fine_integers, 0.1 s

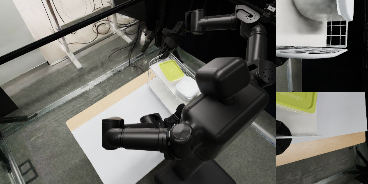R 520 -163 259, 7 58 -81, 99 -11 1, 4. L 133 -102 166, -9 -96 -27, -100 9 1, 5. Camera -112 520 1208, 45 -34 -83, -62 -79 0
51965,-16334,25949,-19816,-17765,-6381,430,13262,-10179,16639,13292,-14530,10049,482

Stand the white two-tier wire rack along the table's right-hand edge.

52116,-15954,25589,-19090,-18250,-6155,0,12988,-12532,16700,13742,-14237,10529,0
